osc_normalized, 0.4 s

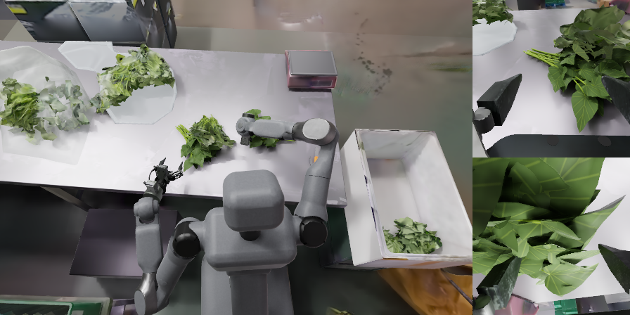R 650 -64 53, 56 -13 -82, 23 97 1, 87. L 416 336 132, 92 -25 -30, -27 -96 -2, 88. Camera -182 50 1251, 47 -2 -88, -5 -100 -1

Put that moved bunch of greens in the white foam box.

[0.001, -0.001, -0.001, 0.000, 0.000, 0.000, -0.71, 0.000, 0.000, 0.000, 0.000, 0.000, 0.000, -1.00]
